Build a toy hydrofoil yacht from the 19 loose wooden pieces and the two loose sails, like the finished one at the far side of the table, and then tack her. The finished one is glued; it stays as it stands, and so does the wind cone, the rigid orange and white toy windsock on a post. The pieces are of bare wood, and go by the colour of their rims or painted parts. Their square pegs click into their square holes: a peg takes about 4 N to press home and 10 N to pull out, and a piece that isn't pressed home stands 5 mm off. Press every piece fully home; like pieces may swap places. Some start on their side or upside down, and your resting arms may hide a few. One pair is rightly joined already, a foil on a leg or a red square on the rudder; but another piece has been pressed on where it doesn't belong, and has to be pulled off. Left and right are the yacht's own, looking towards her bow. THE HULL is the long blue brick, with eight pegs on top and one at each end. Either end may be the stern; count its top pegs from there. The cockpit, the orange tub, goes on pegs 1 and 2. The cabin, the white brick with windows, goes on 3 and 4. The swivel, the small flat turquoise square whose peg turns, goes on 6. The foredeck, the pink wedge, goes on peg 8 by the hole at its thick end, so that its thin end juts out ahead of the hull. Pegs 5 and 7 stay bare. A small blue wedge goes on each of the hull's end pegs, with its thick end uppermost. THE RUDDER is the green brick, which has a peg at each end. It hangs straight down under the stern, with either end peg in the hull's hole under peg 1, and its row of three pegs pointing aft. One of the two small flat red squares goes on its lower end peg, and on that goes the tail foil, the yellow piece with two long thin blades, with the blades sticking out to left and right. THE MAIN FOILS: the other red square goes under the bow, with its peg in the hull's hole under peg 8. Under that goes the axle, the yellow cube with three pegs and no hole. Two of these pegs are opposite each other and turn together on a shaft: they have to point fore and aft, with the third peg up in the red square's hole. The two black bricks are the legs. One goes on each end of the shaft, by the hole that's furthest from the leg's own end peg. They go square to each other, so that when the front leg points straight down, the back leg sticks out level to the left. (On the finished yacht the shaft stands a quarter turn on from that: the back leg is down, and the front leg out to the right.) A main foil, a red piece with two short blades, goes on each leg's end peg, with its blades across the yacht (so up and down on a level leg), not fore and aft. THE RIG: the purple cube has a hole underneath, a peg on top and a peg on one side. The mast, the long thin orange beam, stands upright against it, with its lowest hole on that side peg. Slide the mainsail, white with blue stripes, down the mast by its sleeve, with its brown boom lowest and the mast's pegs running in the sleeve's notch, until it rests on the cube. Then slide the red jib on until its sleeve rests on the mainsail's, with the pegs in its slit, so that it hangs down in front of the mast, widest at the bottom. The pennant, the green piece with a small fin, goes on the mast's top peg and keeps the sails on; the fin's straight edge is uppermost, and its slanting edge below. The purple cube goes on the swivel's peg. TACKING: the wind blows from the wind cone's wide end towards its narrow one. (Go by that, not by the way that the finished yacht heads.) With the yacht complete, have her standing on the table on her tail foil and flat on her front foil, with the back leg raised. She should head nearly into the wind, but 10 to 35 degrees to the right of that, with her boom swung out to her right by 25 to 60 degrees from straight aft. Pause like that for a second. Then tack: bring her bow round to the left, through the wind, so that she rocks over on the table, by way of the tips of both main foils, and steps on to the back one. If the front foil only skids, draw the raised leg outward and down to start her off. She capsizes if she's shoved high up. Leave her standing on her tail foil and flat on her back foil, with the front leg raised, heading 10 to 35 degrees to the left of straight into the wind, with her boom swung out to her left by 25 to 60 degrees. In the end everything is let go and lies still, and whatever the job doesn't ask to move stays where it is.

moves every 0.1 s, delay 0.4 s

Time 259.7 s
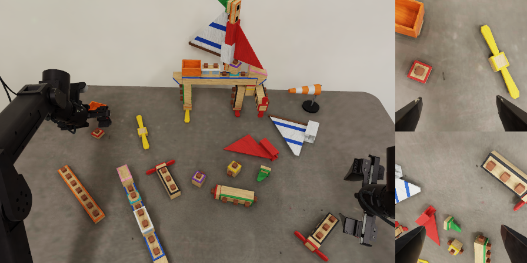C550 R587636321499588548473546415075 L428654392524584548597479487076

L478508524512508505500
L482507520510506504500
L486506517509505503500
L490505515508505503500
L491505513507505502500
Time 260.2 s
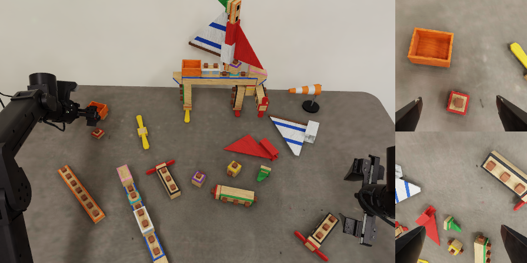C550 R587636321499588548473546415075 L415659403523578559596491475076

L492504511506504502500
L495502509504503501500
L499502508503503500500
L501504508502503499500
L502506508502503499500
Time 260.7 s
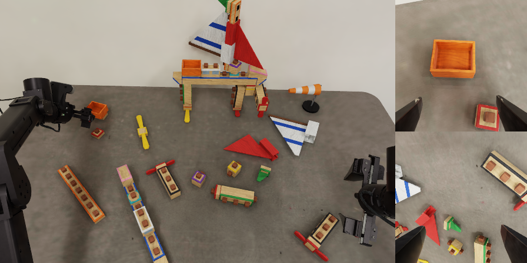C550 R587636321499588548473546415075 L409663408521573565596498471076

L502506507
L502505507
L502503507502502500500
L503502505
L503501504
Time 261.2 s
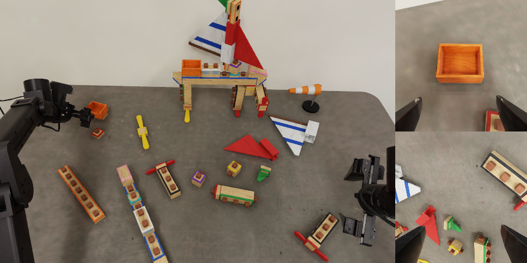C550 R587636321499588548473546415075 L409665411521573565595499469076

L502500503
L501500503
L501500503
L501500503
L501500502
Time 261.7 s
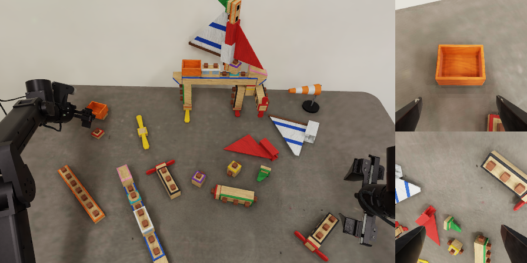C550 R587636321499588548473546415075 L409665412522572565595500469076

hold
hold
hold
hold
hold
hold
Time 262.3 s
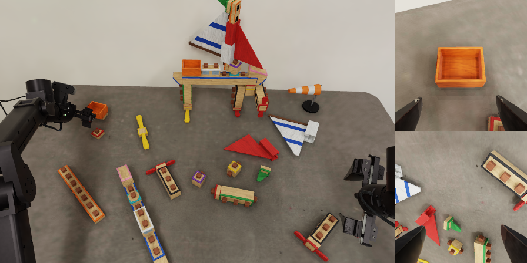C550 R587636321499588548473546415075 L409665412522572566595500468076

L501505505
L503510510
L506515512
L507515512500500499500
L505511510
L504508508
L503506507
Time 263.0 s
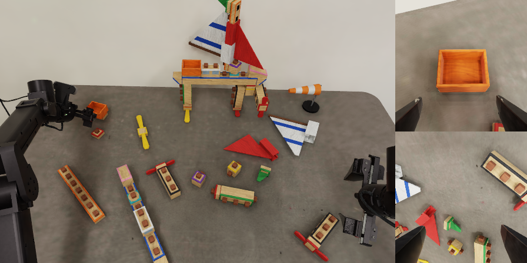C550 R587636321499588548473546415075 L410669416523571567594500467076

L503507506
L503508504
L503508503
L502507504
L502507503
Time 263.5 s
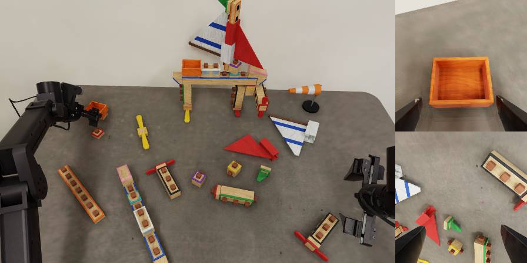C550 R587636321499588548473546415075 L412672420524570567594500466076

L502506501498499500460
L501504499498499500460
L500502499499499500460
L500502499499499500460
L500502499499499500460
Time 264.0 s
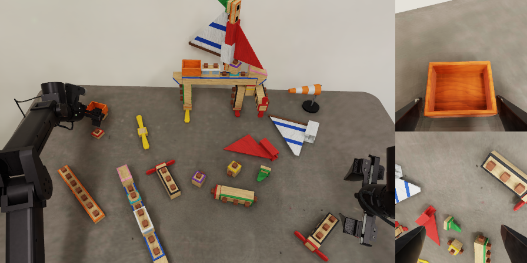C550 R587636321499588548473546415075 L413674422524570567594500466064

L500502499
L500502499
L500502499
L500502499
L500502499
L500502499
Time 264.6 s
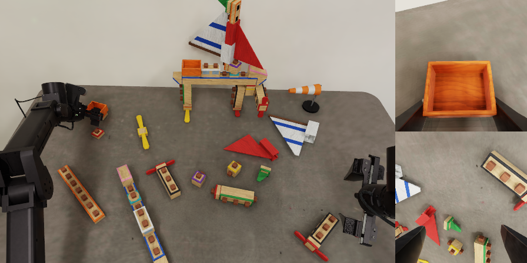C550 R587636321499588548473546415075 L413674422524570567594500466063

L500502499
L500502499
hold
L500502499
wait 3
L500490499
L500479499
L498469486500503500490
L496462476502507500490
L495467469504508500490
L496476468505508501490
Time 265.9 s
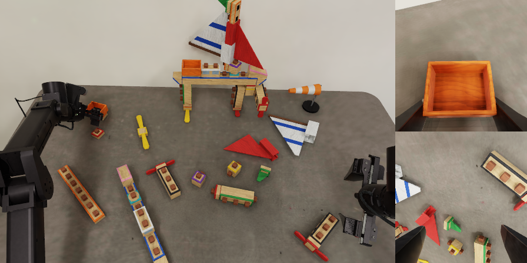C550 R587636321499588548473546415075 L413673421523572565595499467063

L500485472505508501490
L503488473506508501490
L503488472507508500490
L502488478507506500490
L504490478507506500490
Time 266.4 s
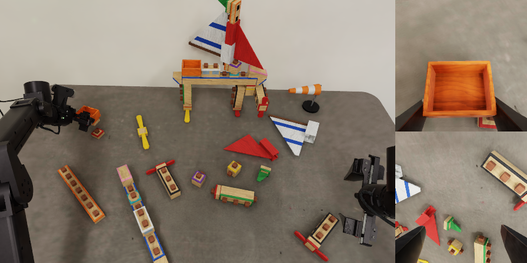C550 R587636321499588548473546415075 L411666404528575560592497460063

L506492475506506501490
L505492480506506500490
L504493481507505500490
L505496480507505500490
L504495485506504500490
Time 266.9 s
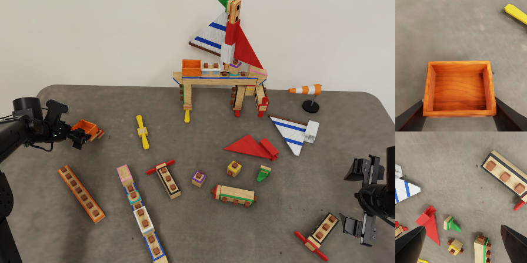C550 R587636321499588548473546415075 L413668388533574558589497454063

L503495492506504501490
L503496494506503501490
L504497494506503500490
L502494498506503500490
L500493503506502500490
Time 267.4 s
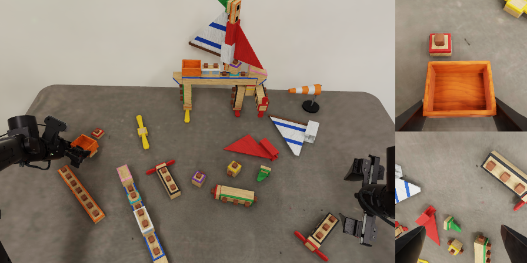C550 R587636321499588548473546415075 L414671378536573558587497450063

L500494506506502500490
L500496506505502500490
L500498506505502500490
L500498505504502500490
L500500504503501500490
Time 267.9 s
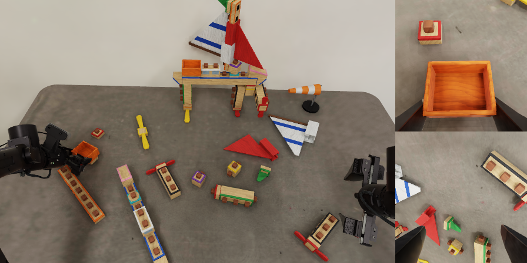C550 R587636321499588548473546415075 L415674374536573559586498449063

L500503503
L500502502
hold
hold
hold
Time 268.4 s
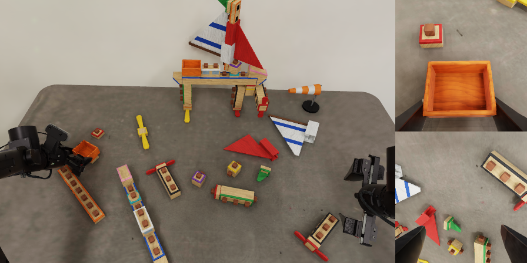C550 R587636321499588548473546415075 L415674375537570561586500448063

hold
L500501500500500500514
L500501500500500500514
L500501500500500500513
L500493504
L500492505503501500500
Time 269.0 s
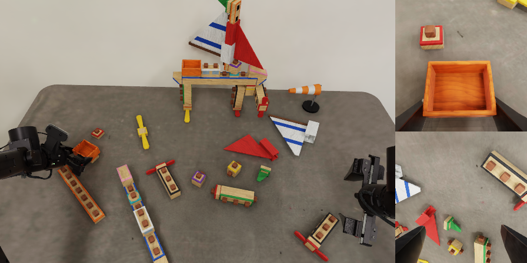C550 R587636321499588548473546415075 L415674376537570561586500448064

L500493504503501500500
L501495503
L498492496
L495488490
L492486486
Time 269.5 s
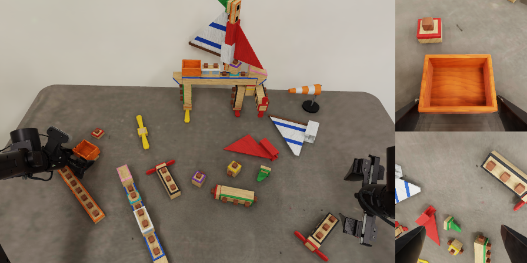C550 R587636321499588548473546415075 L415676375537571560586499448077

L492489485
L493489484
L493487483
L493481493495495497490
L495477503491490496490
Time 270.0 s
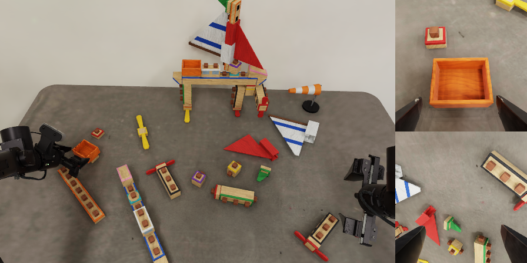C550 R587636321499588548473546415075 L412669372537570562586501448077

L497473511489485495493
L498473512487482494500
L500474510487481494500
L501475509487480494500
L501477506488480495500
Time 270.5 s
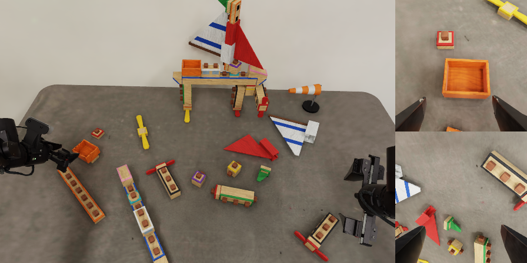C550 R587636321499588548473546415075 L409657373532573560591493459067

L502477505488479495500
L503479503489479495500
L503480502489479495500
L503484500489479496500
L504488498489478496500
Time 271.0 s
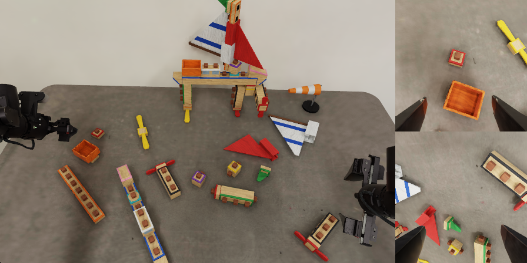C550 R587636321499588548473546415075 L411644378523579557597483485067

L504494496489478496500
L503498496490478497500
L502505496489479498500
L502509496489479499500
L502515495489479499500
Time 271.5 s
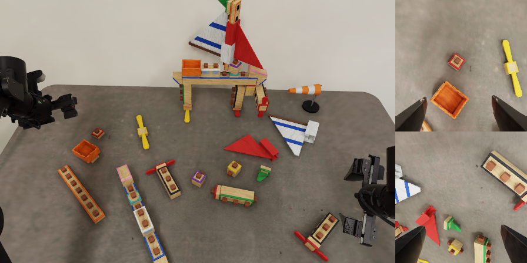C550 R587636321499588548473546415075 L414634380512585551595476518067

L501518495489479500500
L501522495489479501500
L501525494489479502500
L500527494489479503500
L499527494490480504500
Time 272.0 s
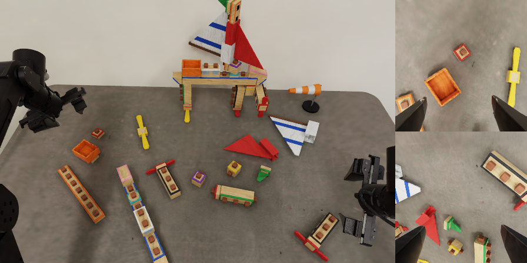C550 R587636321499588548473546415075 L418638379500592538583478552067

L498526494491482505500
L498522494492484506500
L497514495495489505500
L496512495496491505500
L495512496496492505500
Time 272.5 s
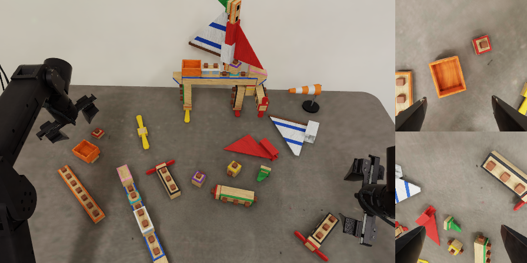C550 R587636321499588548473546415075 L420649377490597524567489574067

L496514496495492505500
L496512496496494504500
L495509496497496504500
L494510497498497504500
L494511498498497504500
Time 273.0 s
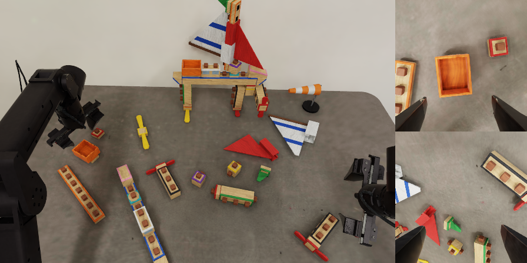C550 R587636321499588548473546415075 L421655376484597517556495582067

L495510498498497504500
L495507498498498503500
L495505498498499503500
L495504498498499503500
L495503498498499503500
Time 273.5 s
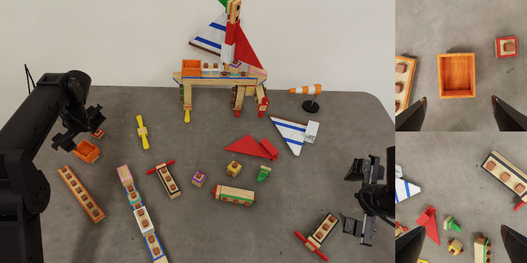C550 R587636321499588548473546415075 L421658376482597515553497585067

L495502498498499503500
L495502497498499503500
L496502497
L497501498
L499501499
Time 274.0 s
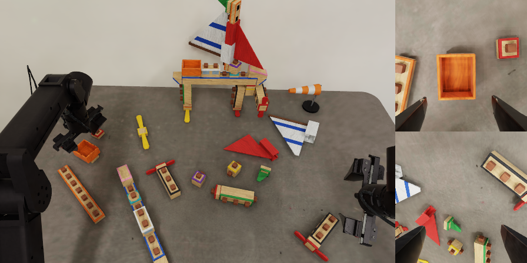C550 R587636321499588548473546415075 L420659376481597514552498585067

hold
hold
hold
hold
L498507501
